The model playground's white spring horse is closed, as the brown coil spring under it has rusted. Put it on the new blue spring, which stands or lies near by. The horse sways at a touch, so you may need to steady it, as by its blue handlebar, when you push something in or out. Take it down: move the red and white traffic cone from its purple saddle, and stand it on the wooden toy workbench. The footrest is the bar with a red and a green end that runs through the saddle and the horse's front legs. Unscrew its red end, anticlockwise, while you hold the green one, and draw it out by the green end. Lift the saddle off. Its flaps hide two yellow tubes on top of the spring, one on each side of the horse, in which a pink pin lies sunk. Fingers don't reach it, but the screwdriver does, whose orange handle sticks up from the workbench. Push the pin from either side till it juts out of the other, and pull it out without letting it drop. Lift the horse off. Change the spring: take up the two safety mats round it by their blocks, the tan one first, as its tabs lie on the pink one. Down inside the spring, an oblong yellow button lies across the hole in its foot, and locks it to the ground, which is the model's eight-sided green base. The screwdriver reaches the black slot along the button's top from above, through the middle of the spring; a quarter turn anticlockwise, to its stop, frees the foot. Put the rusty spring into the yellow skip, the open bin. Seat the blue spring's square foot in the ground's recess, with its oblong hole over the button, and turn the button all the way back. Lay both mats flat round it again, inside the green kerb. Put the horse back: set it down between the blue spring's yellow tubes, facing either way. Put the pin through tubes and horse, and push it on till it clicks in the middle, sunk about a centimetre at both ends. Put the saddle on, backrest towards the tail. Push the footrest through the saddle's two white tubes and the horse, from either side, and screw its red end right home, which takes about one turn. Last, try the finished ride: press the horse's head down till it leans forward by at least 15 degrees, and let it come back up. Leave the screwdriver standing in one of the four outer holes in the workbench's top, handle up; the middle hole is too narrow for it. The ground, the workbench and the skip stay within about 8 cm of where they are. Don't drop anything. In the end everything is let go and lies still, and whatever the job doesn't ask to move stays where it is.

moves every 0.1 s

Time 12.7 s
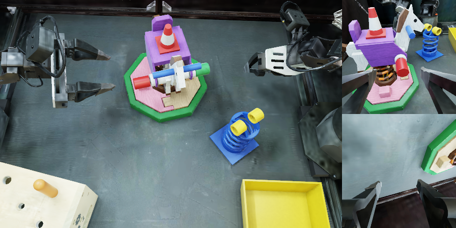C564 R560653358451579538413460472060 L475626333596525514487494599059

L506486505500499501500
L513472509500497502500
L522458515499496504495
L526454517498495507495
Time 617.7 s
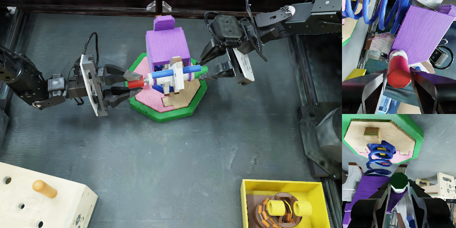C564 R520639344429569485528508404026 L489636336598491517514594469026

L496505503535498509490
L496503504536497509490
L496502504536497508490
L496502505536497508490
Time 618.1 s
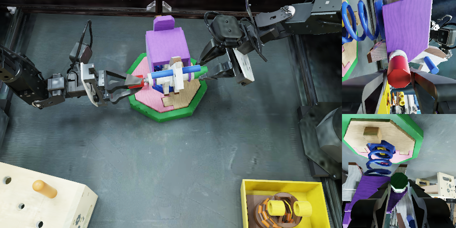C564 R520639344429569485527508404026 L490637335599492515506599515026

L498501505536497508490
L500500505536497508490
L500500504536497508490
L501499505536498507490
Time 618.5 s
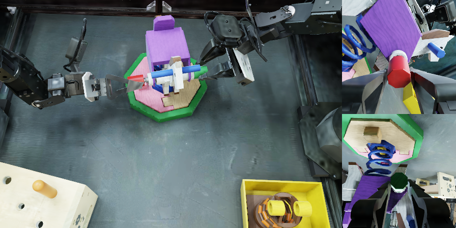C564 R520639344429569485527508404026 L490638335599495514496582557026

L502497504536498506490
L504496504536498506490
L505495504537498506490
L504495503537498506490
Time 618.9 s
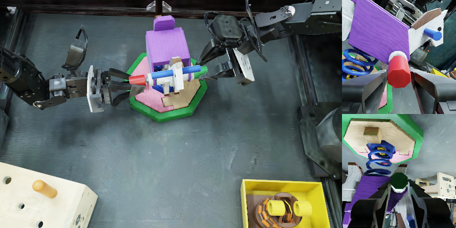C564 R520639344429569485528508404026 L491639335599496514490552585026

L503495503536498506490
L504493501536499505490
L504493501536499505490
L504493500536500505490
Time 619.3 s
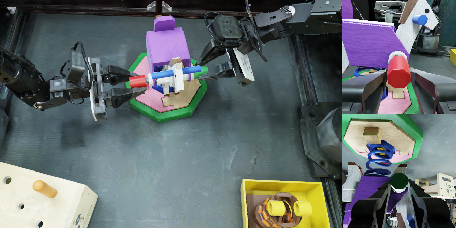C564 R520639344429569485528508404026 L491640335599499515485501599026

L504493500536500505490
L504493499536500505490
L504493498537500505490
L505494498536500505490
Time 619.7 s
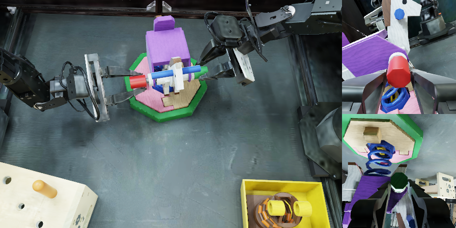C564 R520639344429569485528508404026 L491640336599500516486460591025

L505494497536500505490
L505495496536500505490
L505496495535501506490
L505497495535501506490
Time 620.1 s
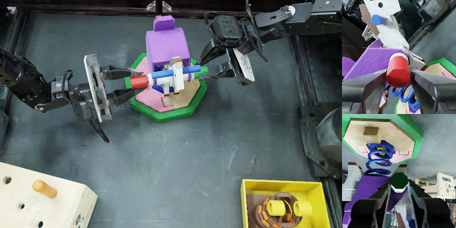C564 R520639344429569485528508404026 L491640337598501518490419558025

L505497494535501506490
L505497494535501506490
L504498493535501506490
L503498494535501506490
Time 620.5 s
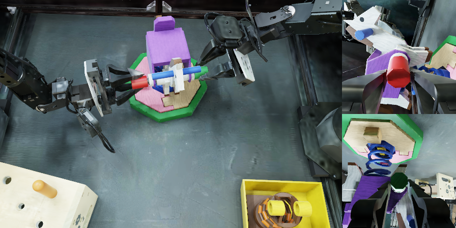C564 R520640344429569485529508405026 L491640338598501520498401514025

L503499493535501506490
L503499492535502507490
L502500493535501507490
L502500493535501507490
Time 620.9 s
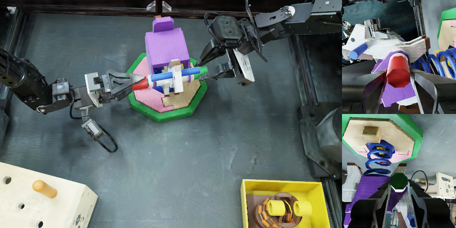C564 R520639343429569485529508404026 L491640339598500521506404474025

L502500494535501507490
R501501502 L502500494521502504490
R501500502 L502500495508502501490
R501500502 L502501495
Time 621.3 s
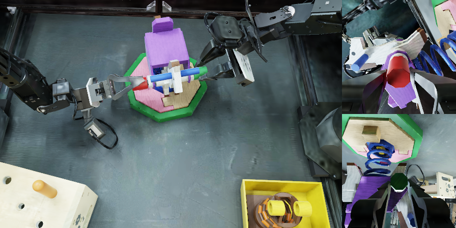C564 R519639343429569485528508404026 L491640339598499522511417446025

R501500502 L502501495
R501501502 L500500500500500500490
R501501502
R501501502
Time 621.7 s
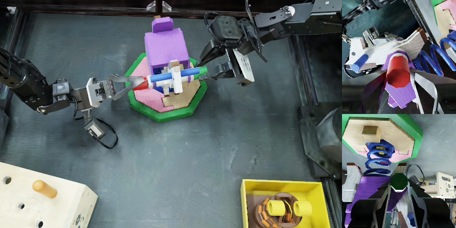C564 R519639343429569485528508404026 L491640339598499522511417445025

R501501502
R501501502
R501501502
R501501502
R501501502
R501501502
R501501502
R501501502
R501501502
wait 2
L500500500500500500525
L500500500500500500525
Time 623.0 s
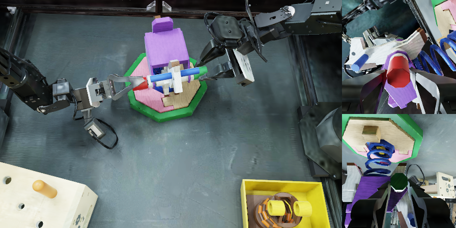C564 R519639343429569485528508404026 L491640339598499522511417446037

L500500500500500500521
hold
hold
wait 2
L500500501480500496500
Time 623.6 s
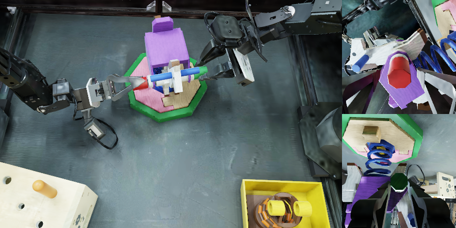C564 R519639343429569485528508404026 L491640339598499522510415449049

L500500501460501491500
L500499499449501488500
L500498499448501488500
L500498497448502488500
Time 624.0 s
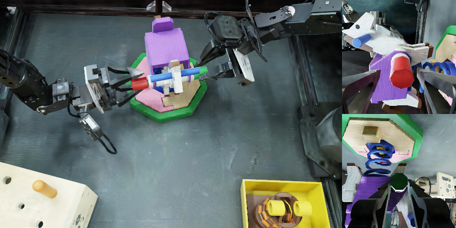C564 R520639343429569485528508404026 L491640338598500520498400509049

L500499498447502488500
L499499498447502488500
L499499499447501488500
L499499499447501489500
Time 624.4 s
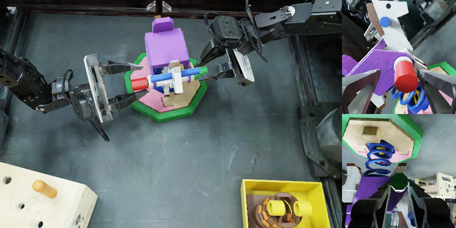C564 R520639343429569485528508404026 L492639337598499518486431571049

L498500499447502489500
L498500500448502489500
L497500501448501489500
L497501502448501489500
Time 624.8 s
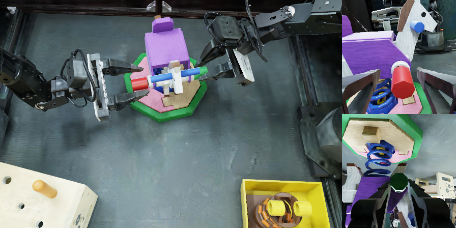C564 R520639343429569485528508404026 L492638336599497516484496599049

L497501502448501489500
L497501503448501490500
L497501503449501490500
L497501502449501489500
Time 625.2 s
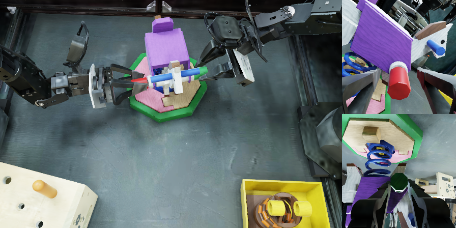C564 R520640343429569485528508404026 L492637337599495516491563577049

L497501502449501489500
L497503502449501490500
L497505503449501490500
L498504502449501490500
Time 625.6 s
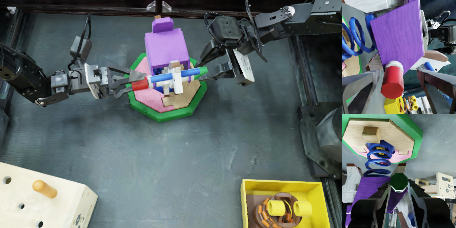C564 R520640343429569485528508404026 L491636338598493518504598518049

L498504502449501490500
L498504502449501490500
L498504502449501490500
L499503502469500494500
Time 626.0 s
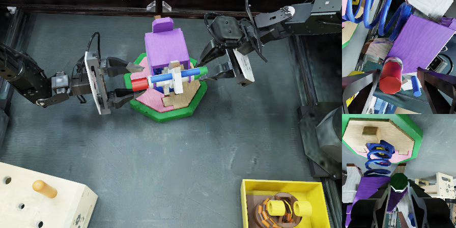C564 R520640343429569485528508404026 L491636339598493520515590459049

L499503502489500498500
L499502502499499500460
L499503502501499501460
L499502502501499501464
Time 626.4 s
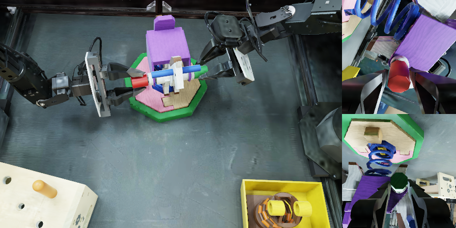C564 R520639344429569485528508404026 L491637338598494520516585449027

L498501503501499500473
L499500503501499500473
L499501504501499500473
L499501504
L499500504
L499501503
L499501504
L499501504
L498501503
L498501504
L499501503
L498501504
L499500504
L499500504515498503490
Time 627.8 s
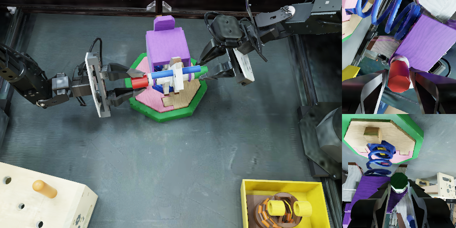C564 R520640344429569485528508404026 L491637338598494519515586450027

L499500504529498506490
L501500504536498508490
L502500505537497509490
L502499506538497508490
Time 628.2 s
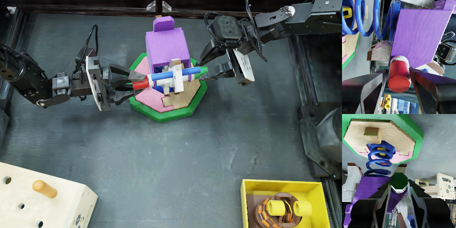C564 R520640344429569485528508404026 L492638337598494518508599490027

L502498506538498508490
L501497505537498508490
L500496505537497507490
L500496506538497507490
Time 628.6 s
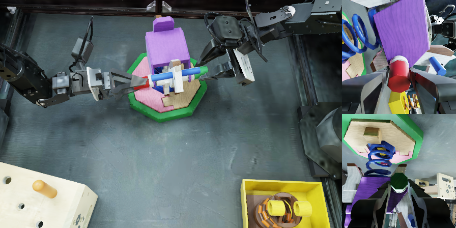C564 R520640344429569485528508404026 L492638337599495516499594535027

L499495505539497507490
L500500500500500500490
L500500500500500500490
hold
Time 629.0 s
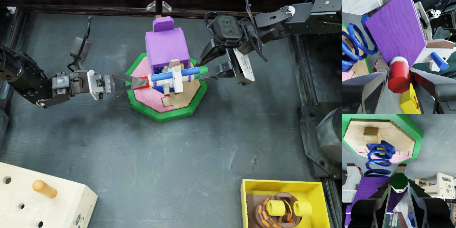C564 R520640344429569485528508404026 L492638337598495517496589546026

L500500501507500501490
L500500501503500501490
L500500501503500501490
L500500501516499503490
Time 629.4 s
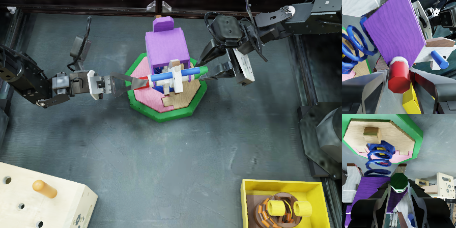C564 R520640344429569485528508404026 L492638337599495516495586551026

L500500501529499506490
L500500500536499508490
L500500500500500500490
L500500500500500500490
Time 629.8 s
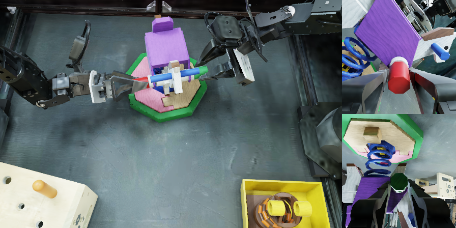C564 R520640344429569485528508404026 L492639336599496516492574567026

hold
L500500500507500501490
L500500500504500501490
L500501500503500501490
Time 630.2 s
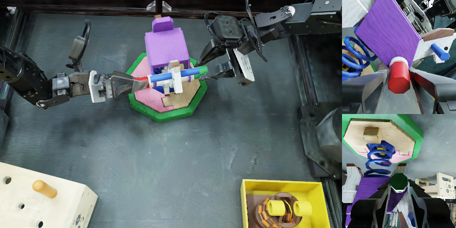C564 R520640344429569485528508404026 L492639336599496516492574567026

R500499500500500500525 L500500500503500501525
R500499500500500500525 L500500500503500501525
R500499500500500500521 L500500500503500501521
hold
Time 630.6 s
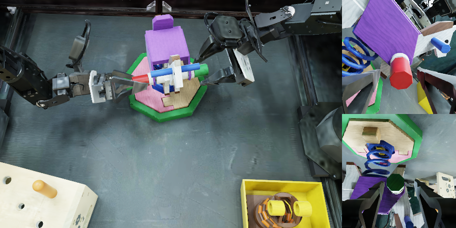C564 R520640343429569485528507404049 L492639336599496516492573568049

hold
hold
hold
R509489504 L485501499
